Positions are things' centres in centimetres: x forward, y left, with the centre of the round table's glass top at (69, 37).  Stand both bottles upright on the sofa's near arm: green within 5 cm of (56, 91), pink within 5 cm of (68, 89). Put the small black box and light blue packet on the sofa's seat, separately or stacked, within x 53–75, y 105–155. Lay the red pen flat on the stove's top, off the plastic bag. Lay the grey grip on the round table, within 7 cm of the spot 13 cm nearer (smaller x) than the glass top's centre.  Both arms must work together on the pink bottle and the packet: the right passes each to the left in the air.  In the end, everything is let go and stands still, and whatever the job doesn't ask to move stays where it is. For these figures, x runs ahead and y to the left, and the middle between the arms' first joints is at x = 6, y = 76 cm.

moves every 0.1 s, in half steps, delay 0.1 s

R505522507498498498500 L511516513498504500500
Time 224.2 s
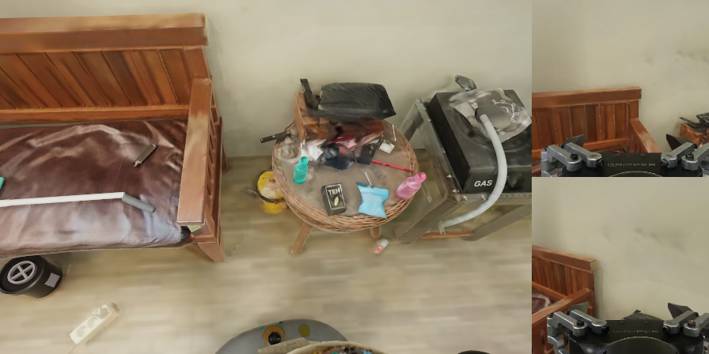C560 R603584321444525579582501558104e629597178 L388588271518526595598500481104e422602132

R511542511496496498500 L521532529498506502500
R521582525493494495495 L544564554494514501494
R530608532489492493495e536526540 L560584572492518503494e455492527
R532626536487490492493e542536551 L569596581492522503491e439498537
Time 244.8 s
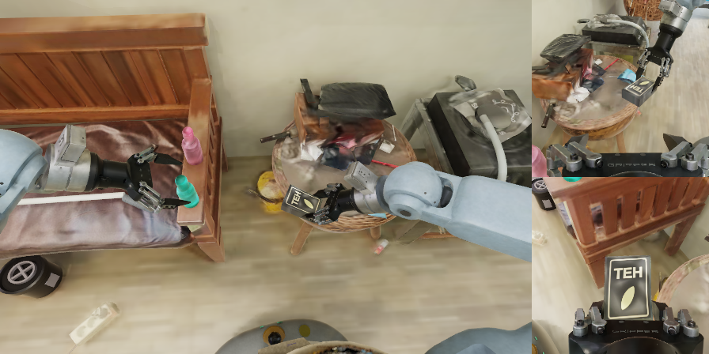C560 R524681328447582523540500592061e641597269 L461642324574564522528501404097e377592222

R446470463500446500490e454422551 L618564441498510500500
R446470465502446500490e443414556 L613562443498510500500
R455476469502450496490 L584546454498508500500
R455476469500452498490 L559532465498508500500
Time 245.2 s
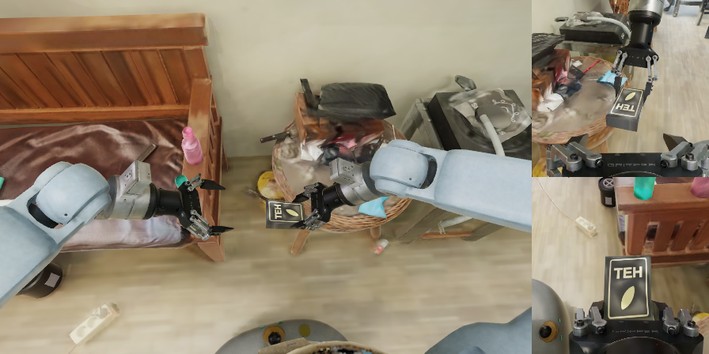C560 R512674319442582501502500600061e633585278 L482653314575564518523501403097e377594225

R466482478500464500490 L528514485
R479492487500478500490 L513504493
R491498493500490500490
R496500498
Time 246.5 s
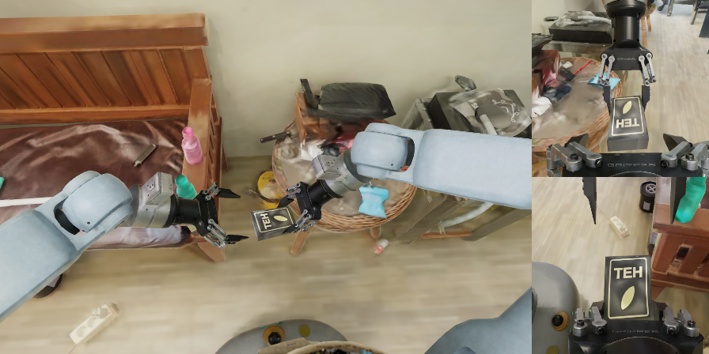C560 R506671315444582488478500598061e624578285 L489658312575564517521501402097e378594230

L560568501
L553556498
L541540497
L520520500500500500460
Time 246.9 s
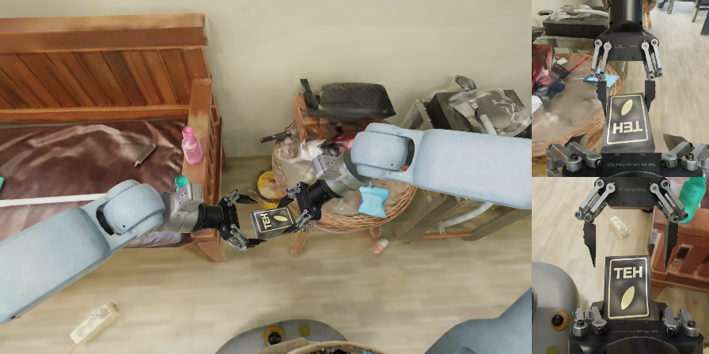C560 R506671315444582488478500598061e624578285 L499669313575564516521500402097e380595240

L506508499500500500460
L500500498500500500460
L500500496500500500460
L500500498500500500460
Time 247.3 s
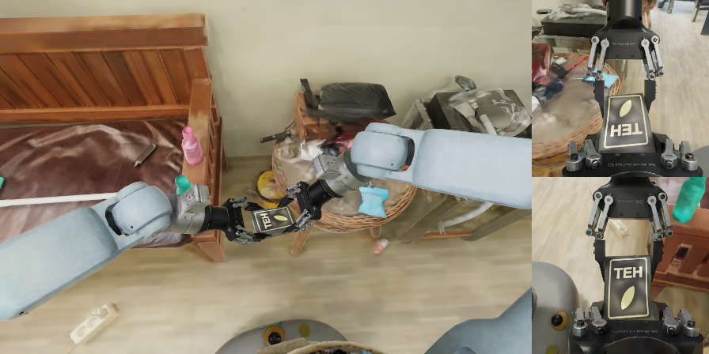C560 R506671315444582488478500598061e624578285 L501670313575564516521500402066e381596242

L500500498500500500460
L500500498500500500460
hold
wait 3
R500500500500500500514
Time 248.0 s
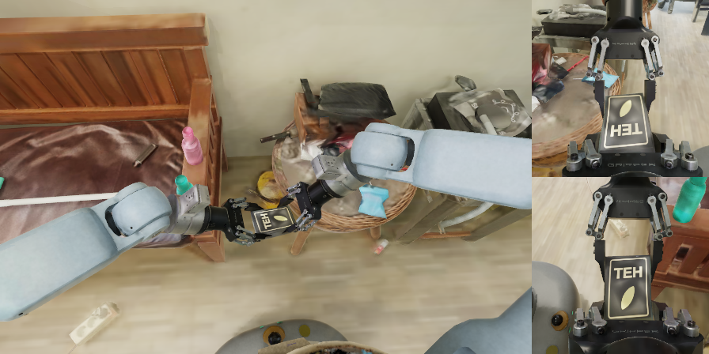C560 R506671315444582488478500598061e624578285 L501670313575564517521500402066e381596242

R500500500500500500508
R500500500500500500506
hold
hold
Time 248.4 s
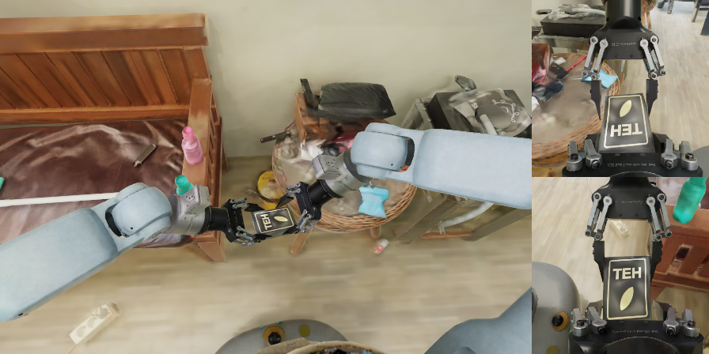C560 R506671314444582488478500598068e625578285 L501670313575564516521500402066e381596242

hold
R514482504500500500514
R525464507500500500514
R546450518502508500512 L478500497500496500490
R562446519502516500505 L457498491500492500490
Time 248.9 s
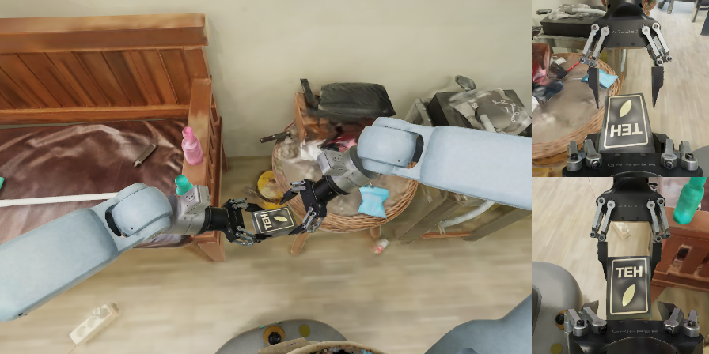C560 R510666315444582487479501598080e628579281 L500670313575564517522501402066e381596240

R569474516502532500506 L422496479498486500490
R567502512502544502500 L399494470498484500490
R566528504500550502508e569598407 L381494468500480500490
R562536503502554502506e550560403 L379492466500478498490
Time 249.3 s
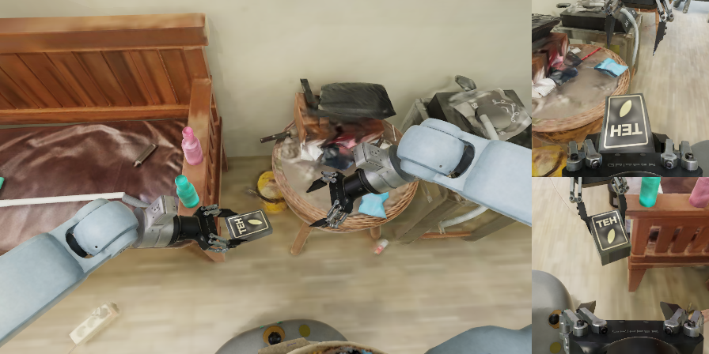C560 R524663320443582503505500600088e640588266 L482670309573564524531500405066e376600221

R561540499500554502508 L377492467500476498490
R568542504502560502505e512448399 L377494471500476500490
R582552508502570502506e492404400 L376500477500474498490
R592558509502576502500e478388411 L373504485500472498490
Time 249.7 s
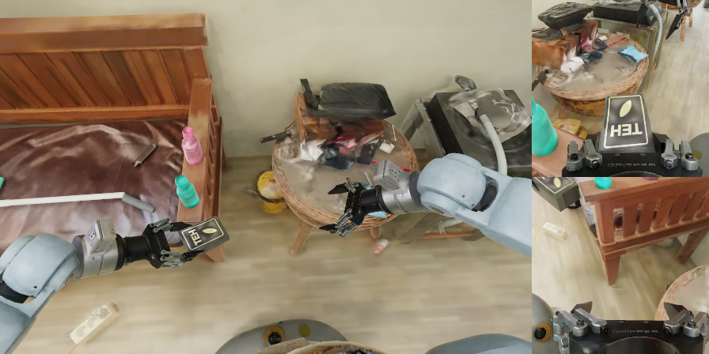C560 R534670322445581522537499593096e645590251 L457670303568564536547500412066e375611193

R598564504500574500505e473406436 L369514499500468500490
R581560495498562500500 L368518509502468500490
R567554498498556502500 L371530515502466498490
R565556498498556502500 L370538523500462498490e516500466
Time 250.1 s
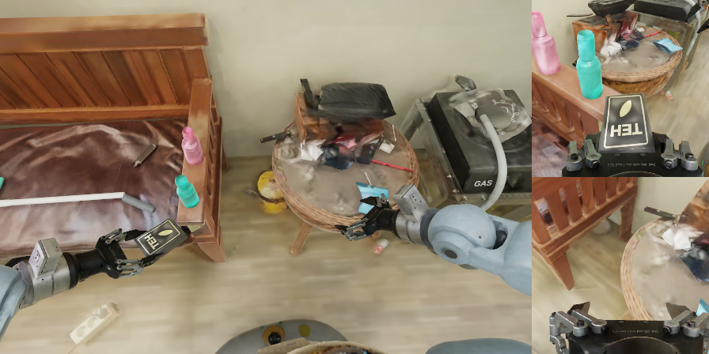C560 R554682326465580549580499559101e643576241 L428673303557563552567501426066e380620175

R564556500498556502500 L376548530498460500490e506488483
R563560497498554502500e510536535 L377552534498460500490
R564560500500554500500e513554542 L381556534500462500490
R565562498498556502500 L383560537498462500490
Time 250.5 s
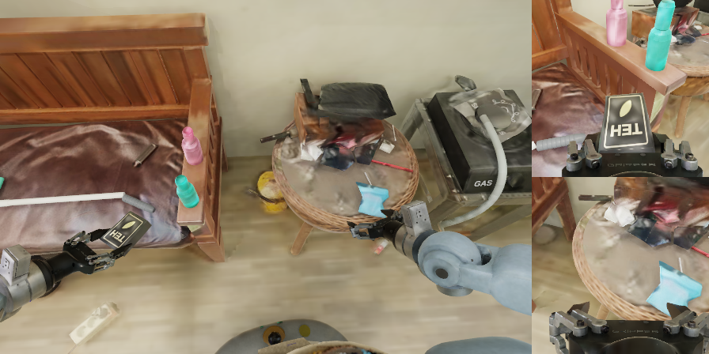C560 R567692328484579560596499527101e644582245 L406682309543563565583501444066e382619173

R559560499498554504500 L385560537498462500490
R560556503500550502500 L383558539498460500490
R544544503500538500500 L383560537498460500490
R530532502498526500500 L385560537498462500490
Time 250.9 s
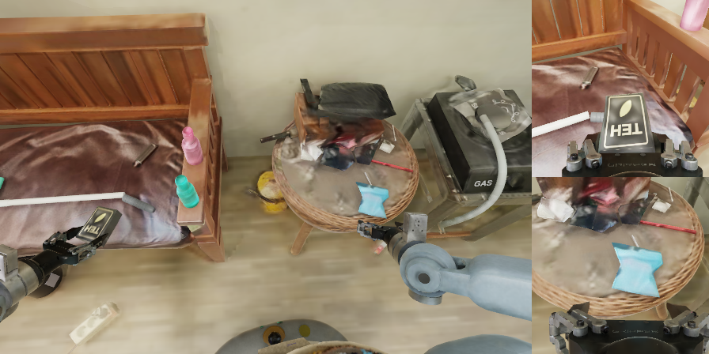C560 R579702328506579561600500490101e647598251 L383693318523563574595500470066e379617178

R514514504500512500500 L391570539498468502490
R508504503 L394576542498474502490
L409584540498484502490
L415590538498490502490
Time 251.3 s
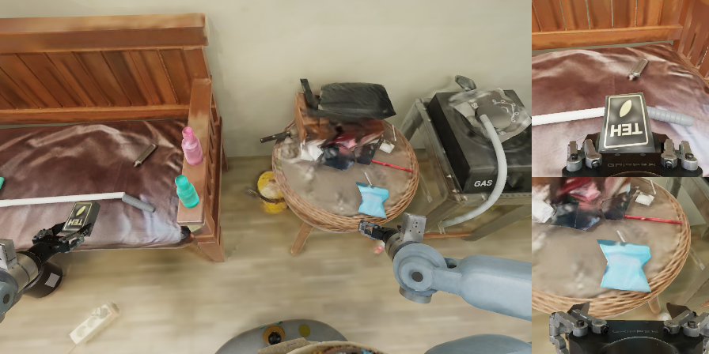C560 R581705329511579560598500483101e648605252 L363705327508563578600500490066e375612193

L438576527496496502490
L456554515
L477526505e499512524
L492510501e500510502
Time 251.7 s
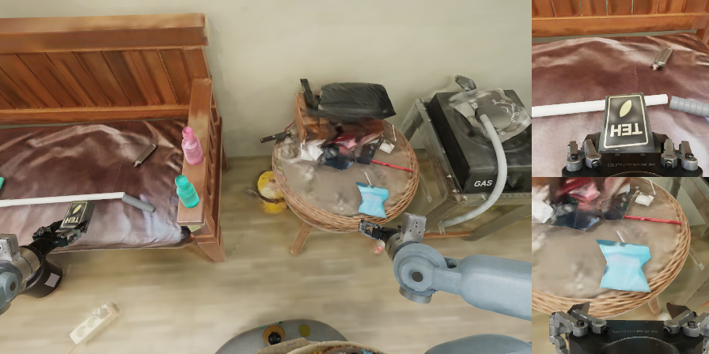C560 R582705329511579561598500482101e648604252 L352717333505564577600500493066e373610211

hold
hold
hold
hold
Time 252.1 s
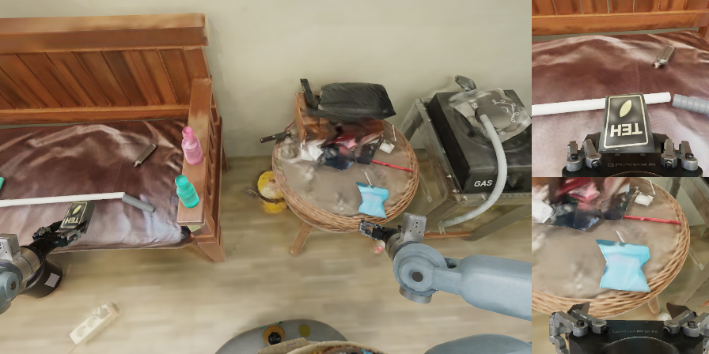C560 R582705329511579561598500482101e648605252 L352718333505564577600500493066e373611211

R501514512 L500512498
R503528523 L500524498
R507556543 L502534498
R509574559 L500536500
R513576558 L500534498
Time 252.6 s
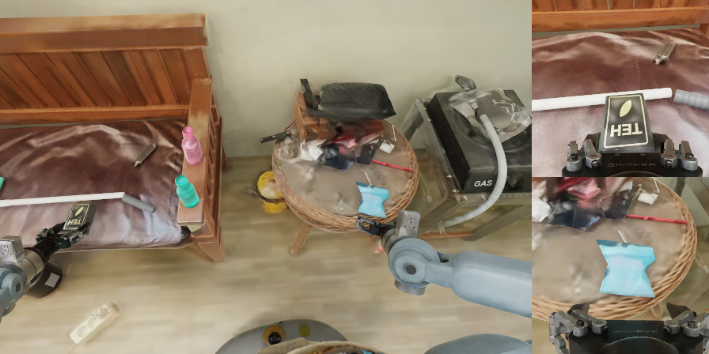C560 R582715337510579561599500483101e648615253 L352723333505563577600500493066e373613214

R514566552 L500530498
R510546537 L500518498
R507530525 L500508498
R504512515500500500491
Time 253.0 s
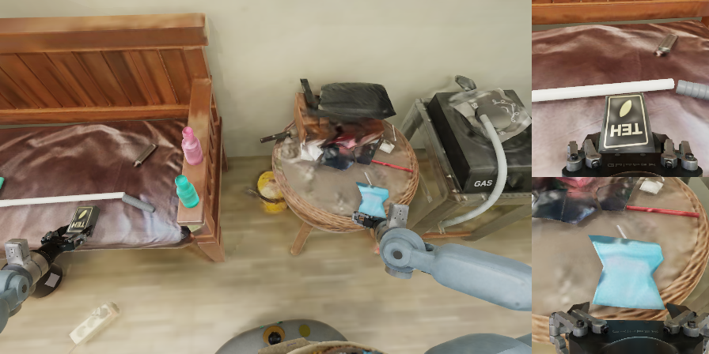C560 R584724344511579560598500482101e646627255 L352727333505564577600500493066e374614217

R501504506500500500491
R498500504500500500483e499512494
R498500504500500500488e499512494
R500502502500500500483
